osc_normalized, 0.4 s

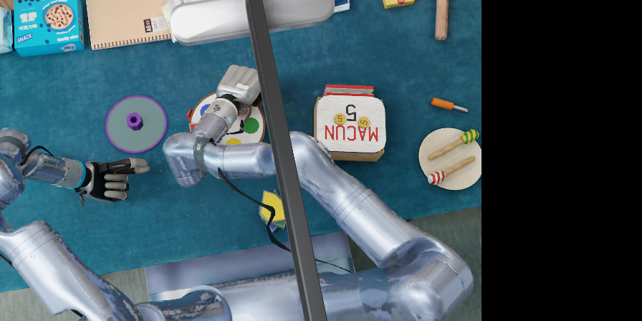R 452 -15 135, 8 17 -98, 89 -46 -1, 55, tips -12 94 129, -22 137 148, -29 85 92, -45 83 82, -60 78 70. L 340 199 117, 25 -97 0, 2 0 -100, 25, tips -3 94 114, 16 116 143, 19 66 66, 34 65 59, 50 71 53. Camera -5 43 1221, 28 -4 -96, -15 -99 0

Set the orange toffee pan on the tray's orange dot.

[0.000, 0.002, -0.037, 0.000, 0.000, 0.000, 0.15, 0.000, 0.000, 0.000, 0.000, 0.000, 0.000, 0.000, 0.000, 0.000, 0.000, 0.000, 0.000, 0.000, 0.000, 0.000, 0.000, 0.000, 0.000, 0.000, 0.000, 0.000, 0.34, 0.000, 0.000, 0.000, 0.000, 0.000, 0.000, 0.000, 0.000, 0.000, 0.000, 0.000, 0.000, 0.000, 0.000, 0.000]
